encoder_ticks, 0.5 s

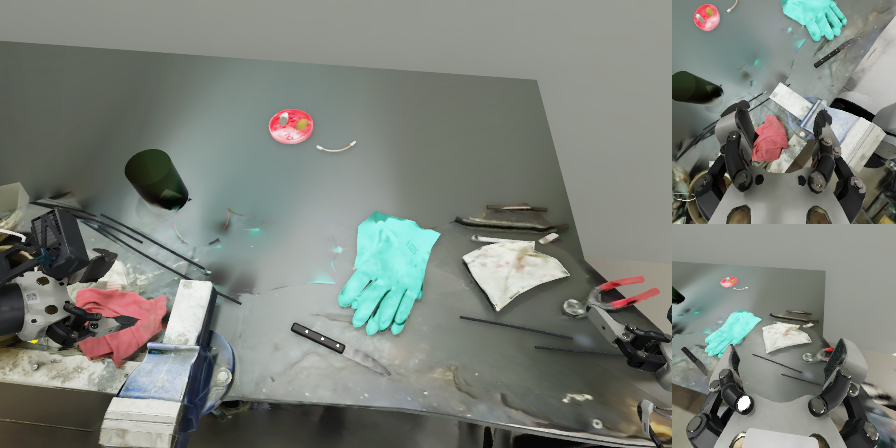R joints -81 -44 120 -130 -25 2 63, 459 -347 241, 92 26 -28, 26 -96 -5, 120. L joints 118 -8 -146 -113 -11 -35 -63, 397 325 227, 48 -55 -68, -79 -61 -7, 80. Camera 237 15 738, 50 6 -86, 11 -99 0
1123,1553,3415,573,1762,2076,2769,120,3391,1957,390,766,1923,1645,1329,80

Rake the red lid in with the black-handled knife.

1123,1553,3415,573,1762,2076,2769,120,3444,2147,451,823,1954,1556,1472,60
